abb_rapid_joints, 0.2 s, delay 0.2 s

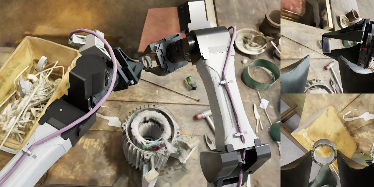R joints 14 119 135 -74 -21 76, 439 -26 291, 40 46 -79, -70 -40 -59, 43. L joints -27 79 71 -7 -5 -43, 398 18 317, 89 -36 -27, -12 -76 64, 50. Camera 30 -11 839, 48 0 -88, 4 -100 2
T_ROB_R: MoveAbsJ [14.1,118.6,135.1,-74.0,-20.6,76.4], vmax, fine, tool0;
T_ROB_R: g_MoveTo 42.6;
T_ROB_L: MoveAbsJ [-27.1,79.3,71.3,-7.4,-4.9,-42.5], vmax, fine, tool0;
T_ROB_L: g_MoveTo 50.3;

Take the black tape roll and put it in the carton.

T_ROB_R: MoveAbsJ [14.1,118.4,135.2,-73.9,-20.4,76.5], vmax, fine, tool0;
T_ROB_R: g_MoveTo 0.0;
T_ROB_L: MoveAbsJ [-27.1,80.2,71.8,-7.6,-4.8,-42.5], vmax, fine, tool0;
T_ROB_L: g_MoveTo 50.5;
